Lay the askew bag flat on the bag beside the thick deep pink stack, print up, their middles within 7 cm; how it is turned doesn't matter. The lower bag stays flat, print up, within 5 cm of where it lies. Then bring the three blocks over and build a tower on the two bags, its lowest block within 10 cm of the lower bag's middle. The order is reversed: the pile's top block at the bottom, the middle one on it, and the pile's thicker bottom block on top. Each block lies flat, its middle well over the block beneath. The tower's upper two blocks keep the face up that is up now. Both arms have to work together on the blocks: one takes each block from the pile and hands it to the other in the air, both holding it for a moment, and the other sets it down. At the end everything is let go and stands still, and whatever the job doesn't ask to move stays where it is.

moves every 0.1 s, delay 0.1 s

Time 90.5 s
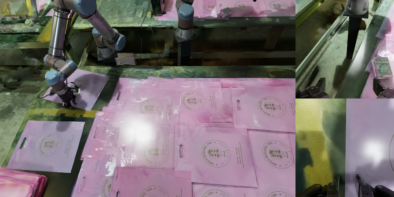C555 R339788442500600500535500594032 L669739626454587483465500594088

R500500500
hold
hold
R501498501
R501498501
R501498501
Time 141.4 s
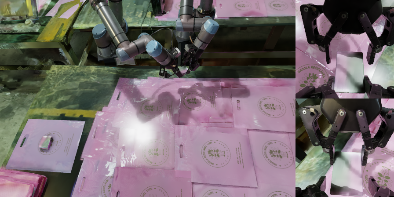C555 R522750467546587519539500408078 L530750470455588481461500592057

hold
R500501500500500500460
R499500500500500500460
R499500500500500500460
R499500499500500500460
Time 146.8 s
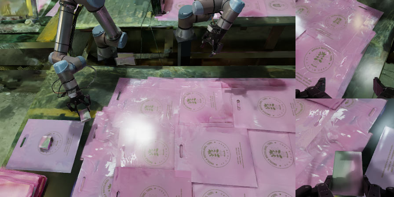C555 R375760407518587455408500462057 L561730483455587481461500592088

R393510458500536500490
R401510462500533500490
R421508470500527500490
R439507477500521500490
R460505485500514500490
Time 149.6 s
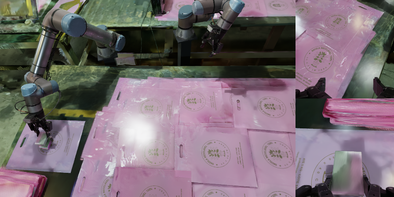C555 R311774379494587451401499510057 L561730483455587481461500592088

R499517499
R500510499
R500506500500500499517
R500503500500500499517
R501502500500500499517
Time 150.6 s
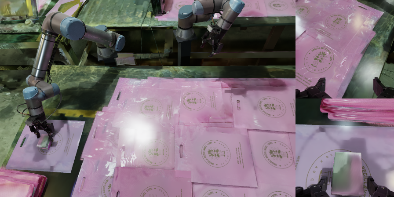C555 R310779379495587451401500510074 L561730483455587481461500592088

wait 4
R500494503
R500488506
R501471517
R501454526
R502440544500500500514
R504431559500500500514
R505434567500500500514
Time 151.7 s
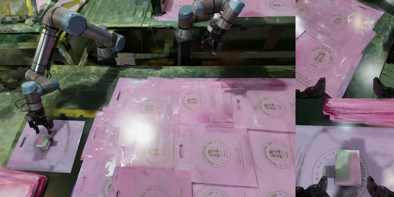C555 R311771385495587452401500510074 L561730483455587481461500592088

R506440571500500500514
R505453561
R504465549
R502477533
R501486520
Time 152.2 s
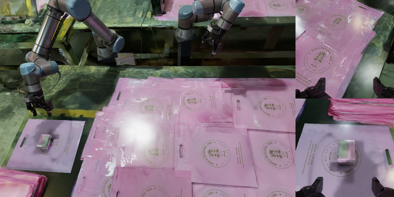C555 R313755403495588452401500510088 L561730483455587481461500592088

R500491511
R500494505
R500496502
R500498500
hold
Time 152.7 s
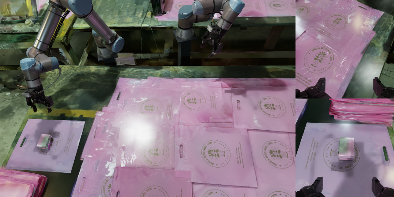C555 R313752408495587452401500510088 L561730483455587481461500592088

R500500498
R500501498
R500501498
R500501498
R500502498
R500502499
hold
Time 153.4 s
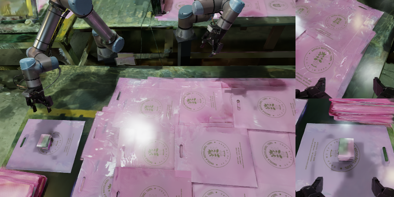C555 R313751407495587452401500510088 L561730483455587481461500592088

hold
hold
hold
hold
hold
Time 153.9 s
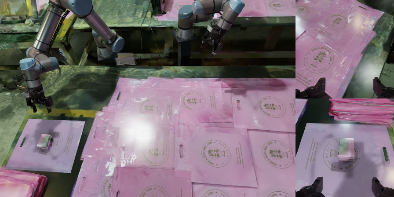C555 R313752407495587452401500510088 L561730483455587481461500592088

hold
hold
hold
hold
hold
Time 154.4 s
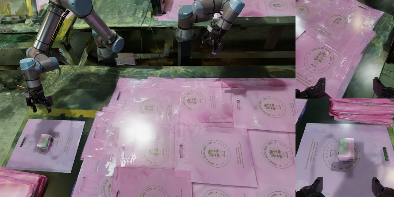C555 R313752407495587452401500510088 L561730483455587481461500592088

hold
hold
hold
hold
hold
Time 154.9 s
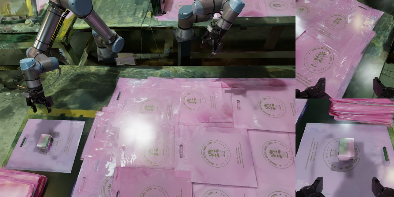C555 R313752407495587452401500510088 L561730483455587481461500592088

done
